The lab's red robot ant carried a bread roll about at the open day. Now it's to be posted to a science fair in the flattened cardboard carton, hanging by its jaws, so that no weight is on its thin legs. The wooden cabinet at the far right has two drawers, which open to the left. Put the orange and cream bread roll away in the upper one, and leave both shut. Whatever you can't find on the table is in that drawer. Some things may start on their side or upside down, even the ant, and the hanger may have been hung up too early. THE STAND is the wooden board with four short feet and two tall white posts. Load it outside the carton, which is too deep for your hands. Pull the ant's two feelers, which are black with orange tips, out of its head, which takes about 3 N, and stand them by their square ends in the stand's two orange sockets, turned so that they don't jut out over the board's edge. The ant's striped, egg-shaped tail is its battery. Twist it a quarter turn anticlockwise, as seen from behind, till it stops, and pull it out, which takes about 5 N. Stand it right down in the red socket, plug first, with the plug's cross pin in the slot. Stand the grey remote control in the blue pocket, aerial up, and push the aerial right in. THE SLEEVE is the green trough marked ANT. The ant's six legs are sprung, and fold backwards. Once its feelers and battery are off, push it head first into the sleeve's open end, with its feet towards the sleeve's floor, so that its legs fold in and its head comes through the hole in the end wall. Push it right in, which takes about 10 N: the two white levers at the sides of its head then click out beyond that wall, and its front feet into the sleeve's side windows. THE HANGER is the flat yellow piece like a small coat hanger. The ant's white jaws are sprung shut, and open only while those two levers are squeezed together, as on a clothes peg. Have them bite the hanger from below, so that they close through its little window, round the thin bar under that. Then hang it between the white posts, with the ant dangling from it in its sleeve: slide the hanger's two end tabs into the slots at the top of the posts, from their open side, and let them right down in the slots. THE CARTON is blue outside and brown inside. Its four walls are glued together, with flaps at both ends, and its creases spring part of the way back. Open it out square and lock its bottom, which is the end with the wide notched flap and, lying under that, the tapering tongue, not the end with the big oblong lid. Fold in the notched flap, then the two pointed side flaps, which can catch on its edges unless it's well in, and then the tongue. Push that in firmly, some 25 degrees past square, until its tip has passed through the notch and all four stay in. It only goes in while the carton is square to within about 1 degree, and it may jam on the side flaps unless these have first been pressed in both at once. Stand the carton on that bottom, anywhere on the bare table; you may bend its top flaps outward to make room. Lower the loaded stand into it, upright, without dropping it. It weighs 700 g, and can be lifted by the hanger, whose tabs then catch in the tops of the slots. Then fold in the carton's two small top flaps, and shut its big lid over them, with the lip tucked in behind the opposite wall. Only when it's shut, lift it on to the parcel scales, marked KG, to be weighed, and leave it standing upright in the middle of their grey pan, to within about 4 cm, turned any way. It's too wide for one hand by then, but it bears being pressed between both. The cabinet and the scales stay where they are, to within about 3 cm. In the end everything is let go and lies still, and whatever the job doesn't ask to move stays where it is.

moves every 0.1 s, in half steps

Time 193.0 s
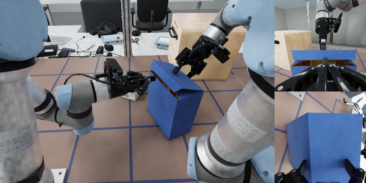C540 R541596384443579476428439469088 L515585374591507540540500408000

hold
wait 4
L521510508507500488500
L542520518512502473500
L546522519514502469500
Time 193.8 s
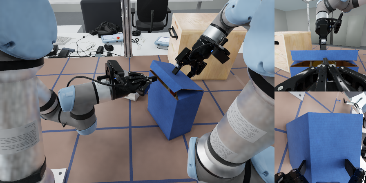C540 R541596384443579476428438469088 L517587375592503540540500408000

L541522515514502467500
L531520509512500473500
L523518506511500476500
L518516504510500480500
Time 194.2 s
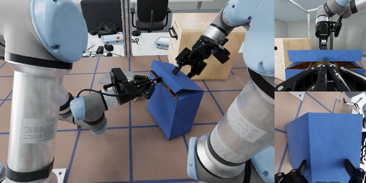C540 R541596384443579476428438469089 L521589377591491540540500408000

L516514504508500484500
L509510503505500487500
L508506503503500492500
L504504501
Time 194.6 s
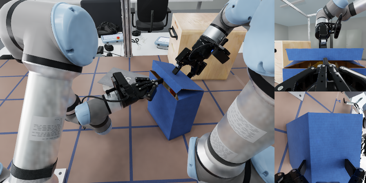C540 R541596384443579476428438469089 L523590378590483539540500408000

hold
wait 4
R500506500 L498500499
R500512500 L499502497
R500516500
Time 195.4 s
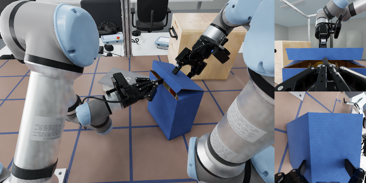C540 R541597384443579476428439469089 L523591378590483539540500408000

R498520499
R498520499
R498520499
R498518499
